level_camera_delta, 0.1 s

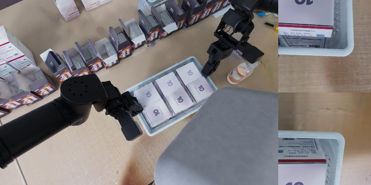R 285 751 310, -13 92 -38, -82 -31 -47, 3. L -5 751 152, 33 94 0, -83 30 -48, 3. Camera 882, 0 95 30, 100 0 0

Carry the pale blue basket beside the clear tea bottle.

R531501507501500500497 L533501501499501499497
